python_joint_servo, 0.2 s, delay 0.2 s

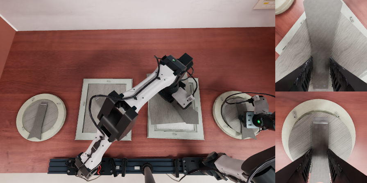R joints -53 85 47 -39 -14 -50, 204 -448 56, 31 -2 -95, -1 -100 2, 39. L joints -47 133 120 -75 17 92, 288 -118 89, -18 -23 -96, -67 74 -5, 40. Camera 64 34 795, 34 1 -94, 0 -100 -2
right.servo_j([-0.925, 1.489, 0.823, -0.684, -0.246, -0.881])
right.gripper.move(0.039)
left.servo_j([-0.812, 2.323, 2.086, -1.302, 0.292, 1.608])
left.gripper.move(0.040)

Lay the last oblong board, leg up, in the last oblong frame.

right.gripper.move(0.000)
left.servo_j([-0.842, 2.388, 2.122, -1.300, 0.307, 1.663])
left.gripper.move(0.000)
